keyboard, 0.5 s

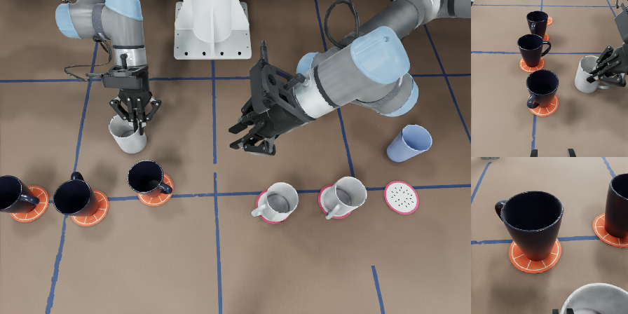R -230 726 391, -1 77 -64, -100 -1 1, 11. L 26 547 283, -64 77 -3, -5 0 100, 33. Camera 808, 4 92 40, 100 -5 0

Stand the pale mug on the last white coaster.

R> r2 x11
